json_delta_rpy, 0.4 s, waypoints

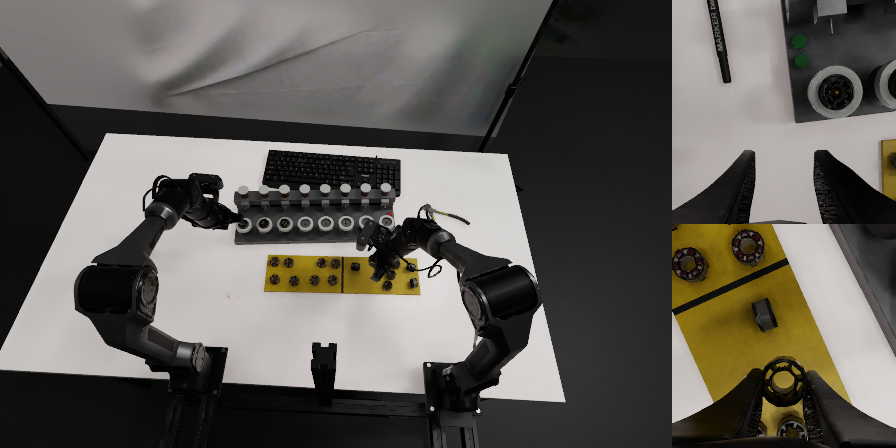R 293 -118 81, 12 31 -94, 92 -40 -2, 24. L 339 301 139, 25 -1 -97, -4 -100 0, 33. Camera -131 -20 983, 50 1 -86, 6 -100 2

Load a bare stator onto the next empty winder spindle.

{"right": {"position": {"x": 76.4, "y": 150.7, "z": 31.1}, "rotation": {"roll": -1.4, "pitch": 0.3, "yaw": -17.4}, "grip": 0.12}, "left": {"position": {"x": 0.1, "y": -0.1, "z": 0.0}, "grip": 0.33}}
